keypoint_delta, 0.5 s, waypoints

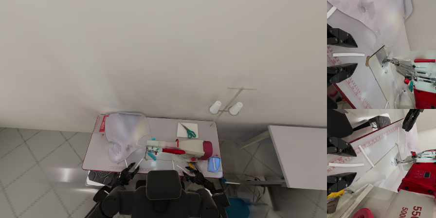R 212 1273 112, -68 54 50, 59 0 81, 39. L -209 1274 144, 48 54 69, 82 0 -57, 40. Camera 1325, 2 88 48, 100 -2 0

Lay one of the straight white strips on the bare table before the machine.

R487515511497500495503500502 L500500500503500497496500503
